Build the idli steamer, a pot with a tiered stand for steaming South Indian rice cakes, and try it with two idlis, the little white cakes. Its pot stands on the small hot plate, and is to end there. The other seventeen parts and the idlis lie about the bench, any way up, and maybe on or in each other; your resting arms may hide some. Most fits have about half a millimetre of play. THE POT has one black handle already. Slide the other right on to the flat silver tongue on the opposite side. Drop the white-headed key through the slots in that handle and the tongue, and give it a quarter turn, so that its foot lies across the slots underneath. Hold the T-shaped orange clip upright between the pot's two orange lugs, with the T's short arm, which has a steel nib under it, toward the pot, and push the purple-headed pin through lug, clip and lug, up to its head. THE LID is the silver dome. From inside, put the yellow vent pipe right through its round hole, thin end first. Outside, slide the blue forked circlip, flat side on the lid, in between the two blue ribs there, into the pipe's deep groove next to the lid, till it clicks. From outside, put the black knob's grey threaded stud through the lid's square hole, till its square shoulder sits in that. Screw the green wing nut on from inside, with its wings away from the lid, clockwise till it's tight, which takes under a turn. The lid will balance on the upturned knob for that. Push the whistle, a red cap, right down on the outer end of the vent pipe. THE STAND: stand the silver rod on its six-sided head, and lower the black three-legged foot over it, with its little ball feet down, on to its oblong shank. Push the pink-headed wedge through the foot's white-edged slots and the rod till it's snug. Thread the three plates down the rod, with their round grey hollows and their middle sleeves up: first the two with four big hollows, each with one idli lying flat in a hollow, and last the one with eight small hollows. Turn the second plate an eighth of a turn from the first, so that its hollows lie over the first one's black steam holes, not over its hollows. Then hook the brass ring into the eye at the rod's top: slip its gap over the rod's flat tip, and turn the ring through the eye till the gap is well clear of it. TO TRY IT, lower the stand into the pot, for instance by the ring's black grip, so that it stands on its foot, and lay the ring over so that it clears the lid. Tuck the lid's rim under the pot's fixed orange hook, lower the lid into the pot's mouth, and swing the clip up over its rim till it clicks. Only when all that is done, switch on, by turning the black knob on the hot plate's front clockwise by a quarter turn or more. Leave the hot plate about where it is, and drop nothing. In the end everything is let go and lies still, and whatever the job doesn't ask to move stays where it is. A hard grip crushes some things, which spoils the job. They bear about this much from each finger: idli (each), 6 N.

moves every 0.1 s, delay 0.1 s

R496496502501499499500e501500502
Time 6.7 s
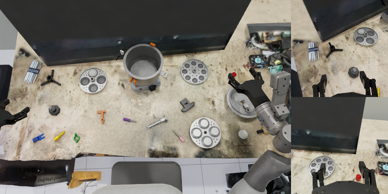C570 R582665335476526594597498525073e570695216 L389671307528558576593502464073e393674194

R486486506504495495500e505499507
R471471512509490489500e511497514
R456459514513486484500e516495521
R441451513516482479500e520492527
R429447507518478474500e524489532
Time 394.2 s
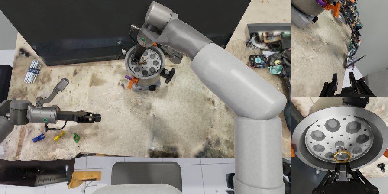C570 R487677354466594508475499403013e553601283 L458686299597526500522417450026e373629233

hold
hold
hold
hold
hold
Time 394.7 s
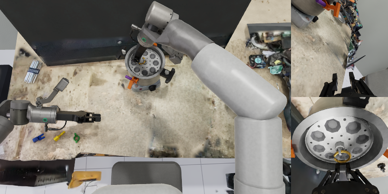C570 R488677355466594508475499403013e553601283 L458686299597526500522417450026e373629233

hold
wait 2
R500500500501498500490
R500500499501496500490
R500501498500495500490
R500501498500495499490
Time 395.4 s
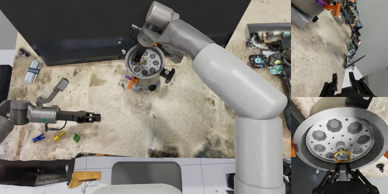C570 R488677354465594507479499402013e553601283 L458686299597526500522417450026e373629233

R500500500501495499490
R499500500501494500490
R500500501501494500490
R500501501501495499490
R500501500501495499490e501505502
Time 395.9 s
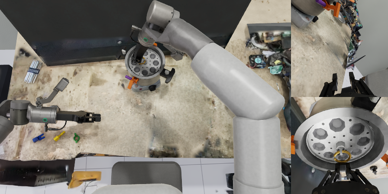C570 R488677354465594504489500401013e552602283 L458686299597526500522417450026e373629233

R500501500501496500490e503505502
hold
hold
hold
hold
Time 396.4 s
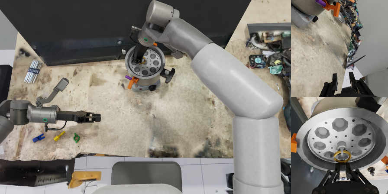C570 R488677354465594504492501400013e552603284 L458686299597526500522417450026e373629233

hold
R500500500500500500514
R500500500500500500509
R500500500500500500506
hold
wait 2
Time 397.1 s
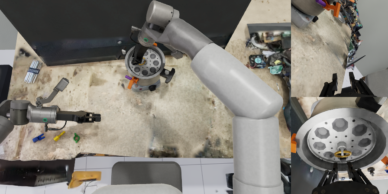C570 R488677354465594504492501400021e553602284 L458686299597526500522417450026e373629233

R502495500
R503490500
R507480499
R509474498
R508478499
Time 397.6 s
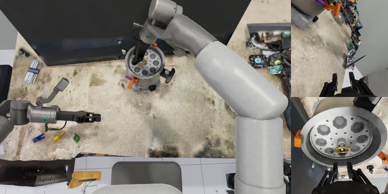C570 R490670354465593504492501400021e554600283 L458686299597526500522417450026e373629233

R506485499
R503494498
R501498499
hold
hold
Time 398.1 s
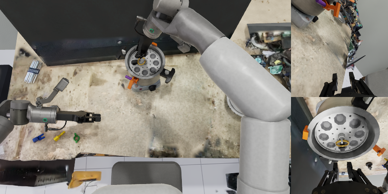C570 R492666354465594504492501400021e555597282 L458686299597526500522417450026e373629233

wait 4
L499501499500501502500e500499500
L499505496500504505500e501498502
L497511493501507510500e501496505
L493516491502510516500e502493508
L486519492503512521500e503490510
L478520496503513525500e504487512
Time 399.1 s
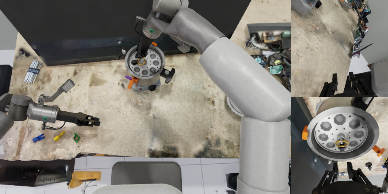C570 R492666353465594504492501400021e555597282 L454694295587547488534424444026e374626236

L468519502504512528500e504485512
L458515510506510530500e505482511
L449509517507507532500e505480508
L443501523508505533500e505478507
L441492527509502532500e505478505
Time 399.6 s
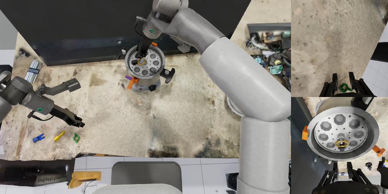C570 R492666353465594504492501400021e555597282 L430702300545588483558457431026e376618240

L443484528510500529500e505479502
L447479527510499526500e504480501
L454477523509499522500e504483500
L466479518507498516500e503487500
L481486510504498509500e502493500
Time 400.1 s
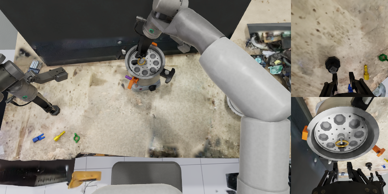C570 R492666353465594504492501400021e555597282 L405693312503600498570496429026e378610242

L492494505502500504500e501497501
L498498501
hold
hold
hold
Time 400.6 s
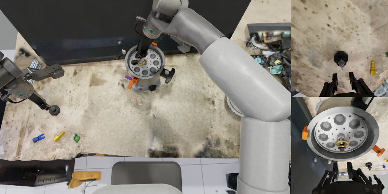C570 R492666353465594504492501400021e555597282 L403691313500600500570500429026e379608242

L500504500
L500509500
L500509499
L500508499
L500508500
L500508500
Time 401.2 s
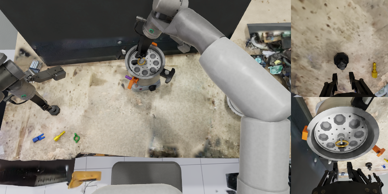C570 R492666353465594504492501400021e555597282 L403695313500600500570500428026e378610242

L499507500
L499506500
L499506500
L499505500
L499505500
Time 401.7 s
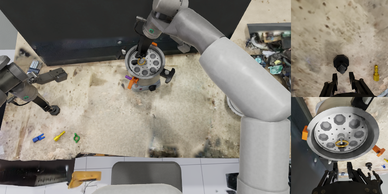C570 R492666353465594504492501400021e555597282 L403698313500600499570500428026e378611243

L499505501
L499505501
L499503501
L499503501
L499504501
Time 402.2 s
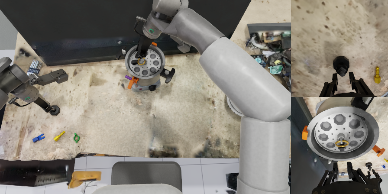C570 R492666353465594504492501400021e555597282 L403700313500600499570500428026e378612243

L499505500
L499504500
L499504500
L499504501
L499503501
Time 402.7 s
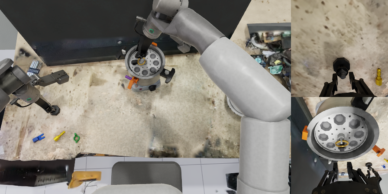C570 R492666353465594504492501400021e555597282 L403702313500600499570500428026e378613243

hold
hold
hold
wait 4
L500500500500499500528
L500500500500500500528
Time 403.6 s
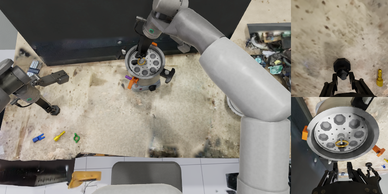C570 R492666353465594504492501400021e555597282 L403703313500600500570500429036e378613243

L500500499500500500518
hold
hold
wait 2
L500503500
L500506500499500501500
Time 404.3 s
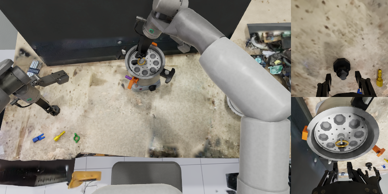C570 R492666353465594504492501400021e555597282 L403703313500600500570500429053e378613243

L500508499
L499507500
L499507500
L499506501
L499506501
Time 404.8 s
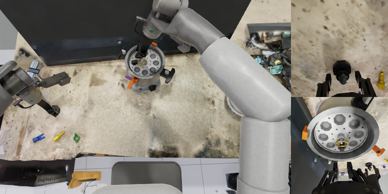C570 R492666353465594504492501400021e555597282 L403706313499600499570500429053e378614244

L500505501
L500503500
L500503500
L500504500
L500505500
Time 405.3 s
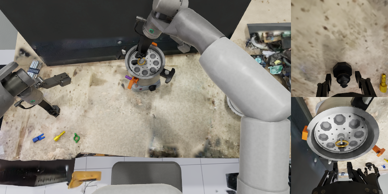C570 R492666353465594504492501400021e555597282 L403708313499600499570500429053e378615245

L500505500
L499505501500500501500
L499505501
L500505500
L500505500
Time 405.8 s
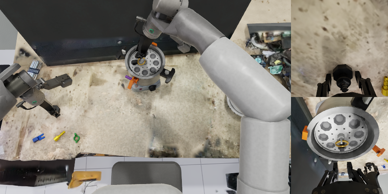C570 R492666353465594504492501400021e555597282 L403710313498600499570500429053e379616245

L500504500
L500503501
L500502501
hold
hold
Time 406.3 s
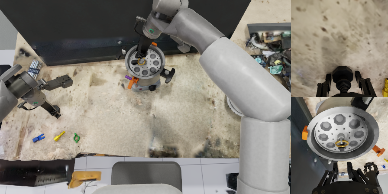C570 R492666353465594504492501400021e555597282 L403711313498600499570500429053e379616246

hold
L500500501500500500460
L500500500500500500460
L500500500500500500460
L500500500500500500460
L500500500500500500460
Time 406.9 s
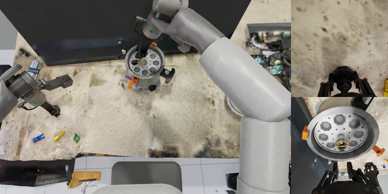C570 R492666353465594504492501400021e555597282 L403711313498600499570500429042e379616246

L500500500500500500460
L500496500
L500492500
L500488500
L500486499
L499485499
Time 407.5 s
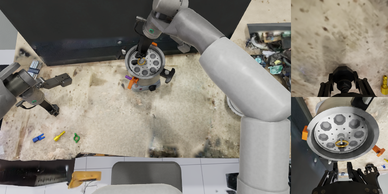C570 R492666353465594504492501400021e555597282 L403707313498600499570500429042e379615245

L499489500
L500491500
L500491499
L500494499
L500498499
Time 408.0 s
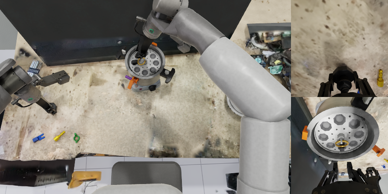C570 R492666353465594504492501400021e555597282 L403703313498600499570501429042e379613244

hold
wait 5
L506498503500503500490e502498504
L523494510501509500490e507494512
L547488517503518501490e515490524
L570484518503527501490e524486534
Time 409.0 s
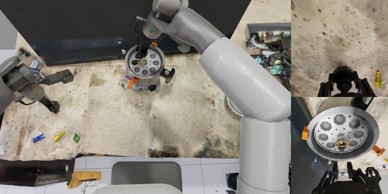C570 R492666353465594504492501400021e555597282 L412700316497600501561502421042e383610250

L588484514502534501490e532484541
L602486503501538501490e541485544
L610490488500540500490e547487543
L609494473499541500490e551489540
L601498461498540500490e553492535
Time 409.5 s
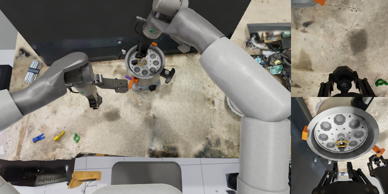C570 R492666353465594504492501400021e555597282 L462694315498600504499504400042e401604268

L589500452497537500490e551495529
L571502451497532501490e545498522
L551502458497525501490e536500515
L530502473498515500490e522501508
L512501489499506499490e508500503
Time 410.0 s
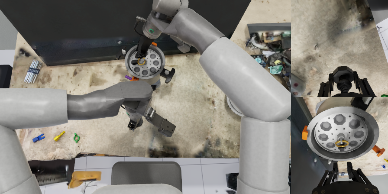C570 R492666353465594504492501400021e555597282 L494694295498600500452499412042e421602279

L504501497
hold
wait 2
L501506500
L501512500
L500515499
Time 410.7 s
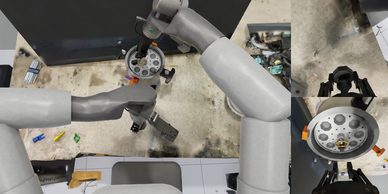C570 R492666353465594504492501400021e555597282 L495696294499600500451500413042e422602280

L500514499e505501502
L500513500e506500502
L499511502
L500511501
L500510500
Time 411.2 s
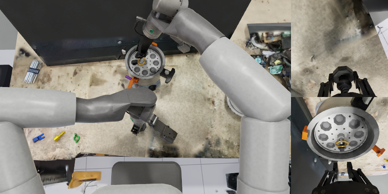C570 R492666353465594504492501400021e555597282 L494702294499600500450499413042e424604281

L500507500
L500507501
L501507501
L501507501e505499501
L500506501e505498501
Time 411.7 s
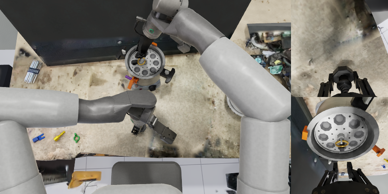C570 R492666353465594504492501400021e555597282 L495706293499600499451499413042e424606281

L499505502
L500504501
L501505500
L501505500
L500505501
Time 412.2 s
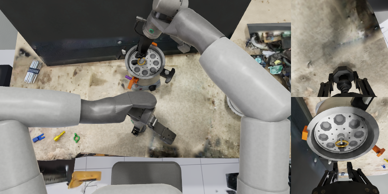C570 R492666353465594504492501400021e555597282 L494708294499600500450499413042e425607282

L500504501
L501504501
L501504501e505497501
L500504501e505497500
L499504502
